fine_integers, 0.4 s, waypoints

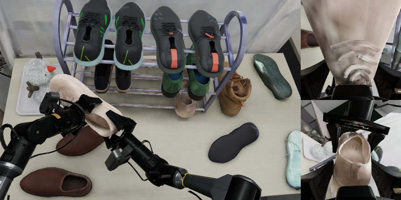R 285 64 288, 70 71 9, 26 -37 89, 76. L 322 114 300, 53 -56 -63, 39 -50 77, 84. Camera -3 6 1046, 43 -10 -90, -5 -99 9
28482,6391,28833,11497,16106,21301,7630,32158,11436,30022,21553,7783,4381,8421

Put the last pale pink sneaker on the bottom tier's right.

28482,6391,28833,11482,16104,21201,3538,32130,11382,30042,21560,7749,4383,4857
